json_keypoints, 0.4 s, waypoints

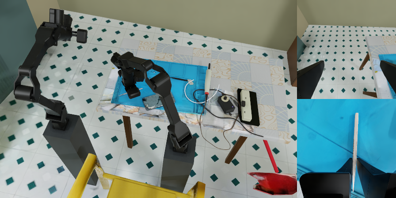R 260 11 16, 0 -2 -100, -83 -56 2, 5. L 354 298 282, 77 0 -64, -1 -100 -1, 86. Camera -535 -261 1148, 56 12 -82, 20 -98 0
{"right": {"points": [260.1, 13.2, 135.7, 270.1, 17.7, 15.5, 249.0, 3.4, 15.9]}, "left": {"points": [262.3, 298.6, 358.7, 353.6, 245.1, 281.3, 354.8, 351.0, 281.9]}}

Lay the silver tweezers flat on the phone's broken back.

{"right": {"points": [255.9, -5.1, 154.0, 263.4, -2.6, 33.8, 246.8, -13.8, 34.2]}, "left": {"points": [262.0, 298.5, 358.3, 353.6, 245.1, 281.0, 354.7, 351.1, 281.7]}}
